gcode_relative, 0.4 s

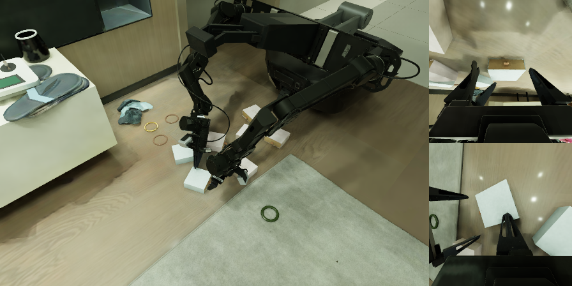R 453 24 60, 53 34 -77, 14 -94 -32, 0. L 439 120 53, 20 -37 -91, 88 48 -1, 100. Camera 862 617 948, -45 -52 -73, -76 65 0

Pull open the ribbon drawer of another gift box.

T1 G91 G1 X-1.1 Y1.1 Z-0.9
T2 G91 G1 X0.4 Y-0.2 Z1.0 A-0.1 B0.0 C0.3 S101.0
